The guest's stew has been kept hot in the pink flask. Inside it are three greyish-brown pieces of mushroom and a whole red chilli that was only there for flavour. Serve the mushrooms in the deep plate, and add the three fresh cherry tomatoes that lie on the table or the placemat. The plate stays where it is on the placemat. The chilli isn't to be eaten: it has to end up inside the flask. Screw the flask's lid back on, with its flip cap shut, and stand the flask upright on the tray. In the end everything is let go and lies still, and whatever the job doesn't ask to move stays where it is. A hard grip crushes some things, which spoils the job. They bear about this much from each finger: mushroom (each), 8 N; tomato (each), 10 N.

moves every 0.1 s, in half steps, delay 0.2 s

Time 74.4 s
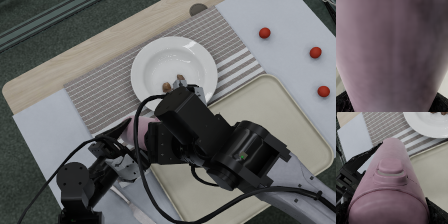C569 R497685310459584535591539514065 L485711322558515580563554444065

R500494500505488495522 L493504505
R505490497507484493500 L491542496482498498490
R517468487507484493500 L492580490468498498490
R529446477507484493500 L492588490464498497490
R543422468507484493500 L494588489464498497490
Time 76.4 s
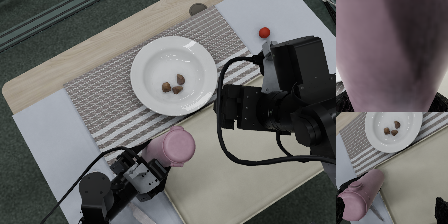C569 R532672320465586537593536506090 L497722312565525572566527430065

R539536498499462485500 L563444460502522480490
R542538504499462485500 L566444458502522478490
R556544515499466485500 L573446450501524476490
R539534510500468488500 L563442460506522481490
R536530513502466488500 L556442466510520482490
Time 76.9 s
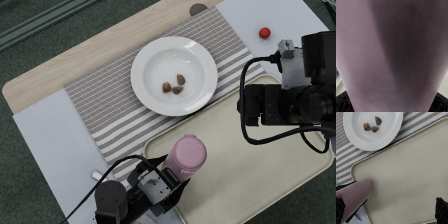C569 R543681324469589532595529512090 L507725304572527563564508423065

R542530517504464489500 L551446472512520482490
R556538526503466486500 L553452468512520480490
R540532516502468488500 L549454471513520484490
R538530516502468488500 L540468475515518487490
R543530517504468489500 L533484480514516491490
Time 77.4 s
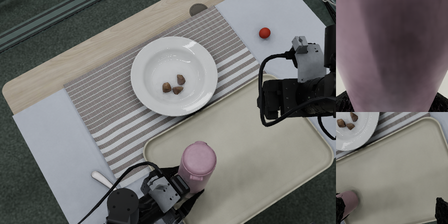C569 R554689330474592528596523515090 L514724298578525557560497420065

R560540526503468486500 L533496480512514490490
R545534517500470488500 L531494480512514492490
R543534517501468486500 L528490483514514493490
R547534518501468486500 L525486489518514493490
R562542525499470484500 L523494488517514495490
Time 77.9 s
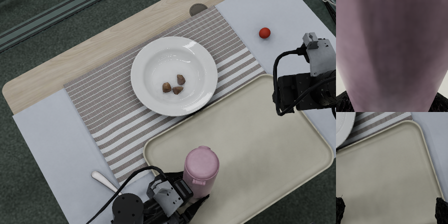C569 R563697336477593527596519519090 L516727297580523555558493419065

R550534516499472485500 L523494488515512497490
R549530518501470486500 L521494488511512498490
R552526523503470484500 L519494487509512498490
R565534530501470484500 L519494486506512499490
R552524523501472486500 L521494486506512499490
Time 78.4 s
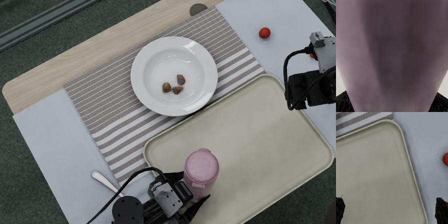C569 R573706341481595524596514523090 L517727297581519556557496418065

R552520527503472484500 L519494487506510499490
R554516533506470483500 L519494487506510499490
R560520537504472482500 L514494491506508499490
R551518529503474486500 L507494495506506499490
R541516521502474488500 L502494498
